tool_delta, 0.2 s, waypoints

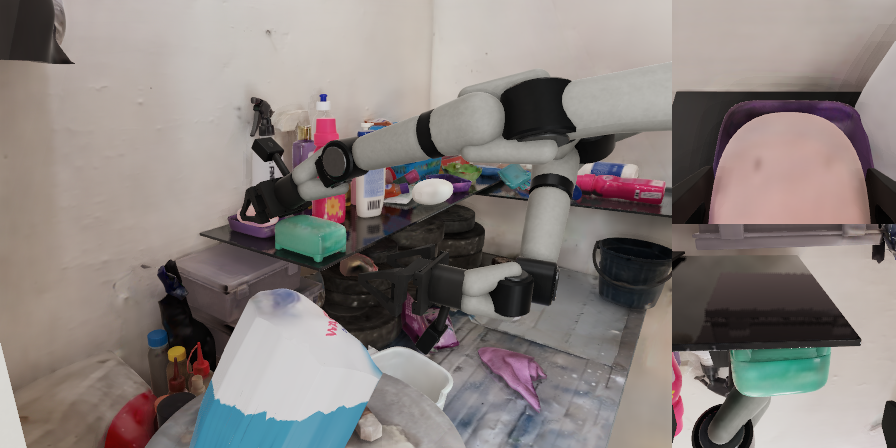R 68 291 674, -84 0 54, -54 0 -84, 89. L -148 253 864, -68 51 53, 62 1 79, 64. Camera 574, 0 31 95, 100 0 0

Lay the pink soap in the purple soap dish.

R500500500500500500501 L501500500500501500495
